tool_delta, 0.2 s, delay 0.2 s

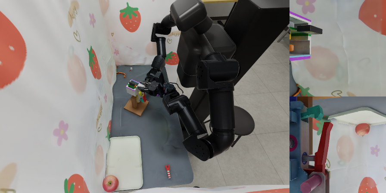R -19 819 619, -55 1 -83, -1 -100 0, 28. L -24 689 555, -86 25 44, 45 0 89, 34. Camera 956, 0 83 56, 100 0 0

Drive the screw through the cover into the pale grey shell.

R493501502500513498499 L500500500500500500466
